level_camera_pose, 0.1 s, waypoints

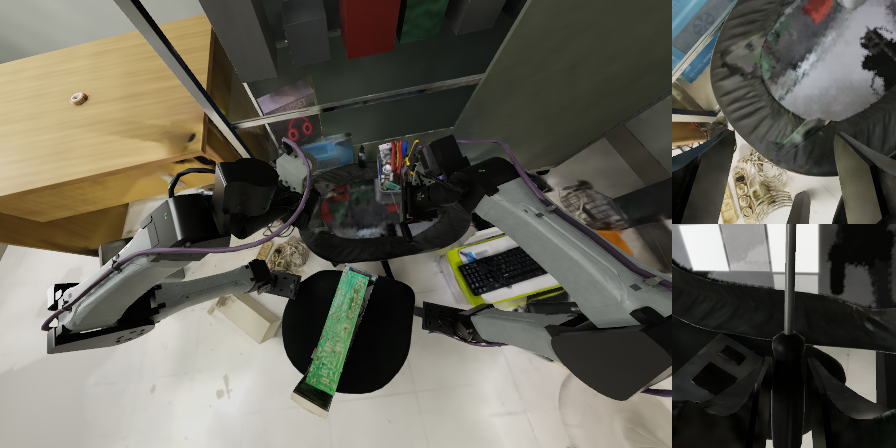R 145 521 202, -31 92 24, 95 30 5, 24. L -118 402 219, 44 59 67, 76 16 -63, 69. Camera 657, -9 93 35, 100 10 0
R536630301469592524595530505024 L470601305544559567576516437069

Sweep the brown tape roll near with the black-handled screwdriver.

R532625300470593523592534484000 L478600302552543574575519436069
